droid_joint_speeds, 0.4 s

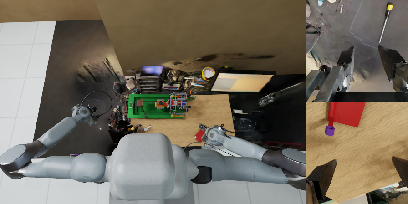R joints -45 -14 -45 133 -59 -6 -35, 225 -396 265, 33 -8 -94, 43 90 8, 79. L joints -12 -4 79 -113 47 -8 47, 375 428 255, 32 12 -94, -53 84 -8, 34. Camera 60 -28 1460, 29 0 -96, -3 -100 -1

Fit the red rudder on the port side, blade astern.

[-0.04, 0.36, -0.10, -0.12, 0.30, -0.44, -0.36, 0.21, 0.60, -0.37, 0.11, 0.60, 0.39, 0.47, -0.58, 0.65]
